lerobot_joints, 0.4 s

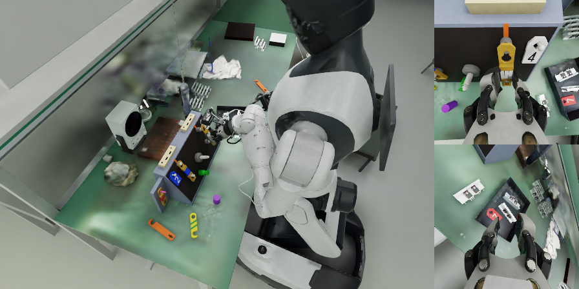R joints -37 14 -21 -131 -76 22 -3, 260 -289 128, 71 41 -57, 70 -46 55, 35. L joints 79 -93 -35 -108 117 54 -79, 369 -10 151, 72 4 -69, 8 -100 2, 23. Camera 48 628 995, 26 -56 -79, -91 -41 0
{"right_j1.pos": -36.9, "right_j2.pos": 13.6, "right_j3.pos": -20.8, "right_j4.pos": -131.1, "right_j5.pos": -76.0, "right_j6.pos": 22.2, "right_j7.pos": -3.1, "right_grip.pos": 29, "left_j1.pos": 78.6, "left_j2.pos": -92.7, "left_j3.pos": -35.2, "left_j4.pos": -108.4, "left_j5.pos": 116.9, "left_j6.pos": 54.1, "left_j7.pos": -79.0, "left_grip.pos": 19}

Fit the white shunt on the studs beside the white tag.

{"right_j1.pos": -36.9, "right_j2.pos": 13.6, "right_j3.pos": -20.8, "right_j4.pos": -131.1, "right_j5.pos": -76.0, "right_j6.pos": 22.2, "right_j7.pos": -3.1, "right_grip.pos": 30, "left_j1.pos": 79.2, "left_j2.pos": -93.4, "left_j3.pos": -36.6, "left_j4.pos": -107.8, "left_j5.pos": 115.9, "left_j6.pos": 52.9, "left_j7.pos": -77.1, "left_grip.pos": 0}
